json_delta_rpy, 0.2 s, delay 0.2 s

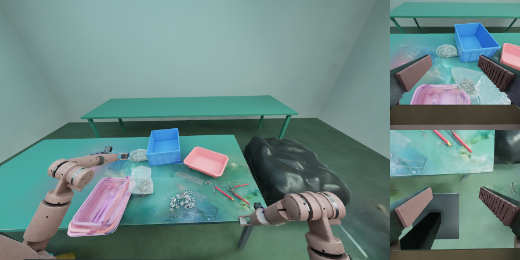R 324 -230 148, 30 0 -95, 0 -100 0, 81. L 603 427 287, 82 0 -58, 0 -100 0, 81. Base. Camera 51 0 786, 85 2 -53, 1 -100 -2

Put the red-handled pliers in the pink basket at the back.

{"base": {"forward": 10.0, "left": 0.4, "turn_left": 0.0}}
